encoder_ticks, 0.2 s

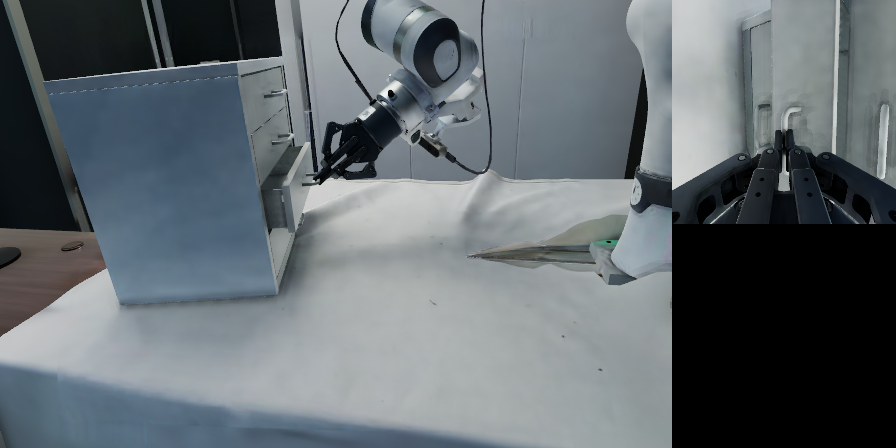R joints 17 9 -34 -146 113 134 -48, 533 -52 138, 71 43 -56, 56 14 82, 7. Camera 269 656 350, 30 -88 -38, -95 -29 -9
2240,2154,1665,390,3332,3575,1496,7

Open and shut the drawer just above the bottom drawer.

2215,2082,1633,304,3287,3576,1456,0
